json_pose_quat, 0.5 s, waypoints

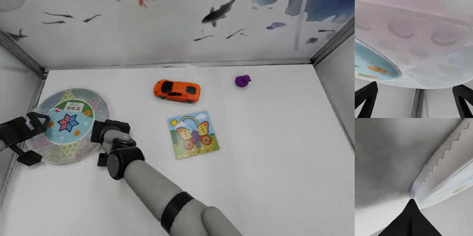R 553 215 18, 61 34 -71, 1 90 44, 0. L 554 467 32, 65 6 -76, -32 93 -20, 89. Camera 350 -4 551, 39 -2 -92, -1 -100 1
{"right": {"position": [0.553, 0.215, 0.018], "rotation": [0.314, 0.077, 0.923, 0.210], "gripper": 0.000}, "left": {"position": [0.554, 0.467, 0.032], "rotation": [0.343, -0.186, 0.920, -0.038], "gripper": 0.089}}

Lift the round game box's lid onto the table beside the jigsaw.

{"right": {"position": [0.549, 0.223, 0.020], "rotation": [0.301, 0.076, 0.925, 0.218]}, "left": {"position": [0.554, 0.461, 0.032], "rotation": [0.341, -0.186, 0.920, -0.044]}}
